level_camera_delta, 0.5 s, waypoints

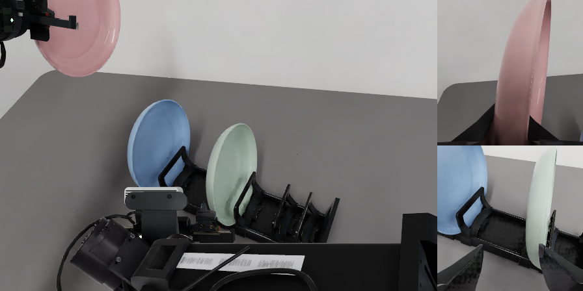R -50 481 330, 16 43 89, 99 -12 -11, 51. L -274 255 539, 10 41 91, 99 8 -15, 10. Camera 632, 0 71 70, 100 0 0

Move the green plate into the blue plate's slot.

R525488497497502502501 L500500500500500500490
